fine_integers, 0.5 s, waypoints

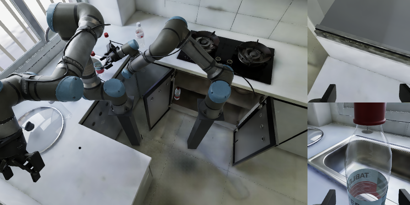R 290 498 842, -23 89 -39, 97 24 -1, 88. L -530 435 1175, -57 0 -82, 0 100 0, 87. Camera -563 1 1723, 52 7 -85, 7 -100 -4
29034,49841,84194,-12818,-16353,-8378,8754,-52954,43520,117473,-10,-25298,-18,8714

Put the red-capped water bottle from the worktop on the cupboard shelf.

33141,42475,86017,-15313,-14600,-10255,8718,-52953,43512,117490,-9,-25299,-24,8718
